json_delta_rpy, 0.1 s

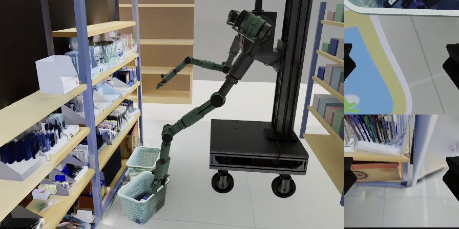R 734 -416 559, 75 3 -67, 3 -100 -1, 75. L 560 543 239, 16 -7 -98, -38 -93 0, 75. Base. Camera 300 1938 1194, 12 -93 -34, -99 -13 0

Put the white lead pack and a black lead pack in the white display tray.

{"base": {"forward": 2.8, "left": -3.9, "turn_left": 0.0}}
